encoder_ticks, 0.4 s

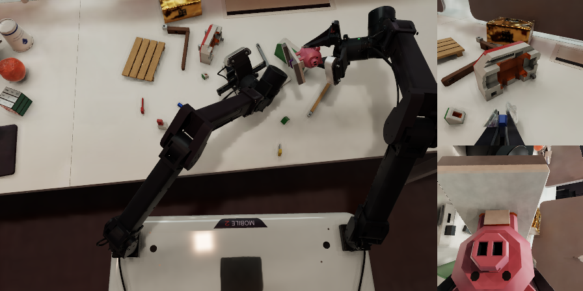R joints -7 125 108 -57 -63 -147, 483 -207 158, 21 87 -45, 40 35 85, 48. L joints -45 149 115 -9 -72 -44, 523 15 53, 82 51 -26, 54 -84 2, 7. Camera -36 55 902, 33 0 -95, -3 -100 -1
1970,3473,3272,1395,1330,372,48,1540,3748,3362,1948,1232,1551,7

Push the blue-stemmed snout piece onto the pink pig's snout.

1970,3473,3272,1395,1330,372,5,1483,3580,3037,2197,1269,1650,0
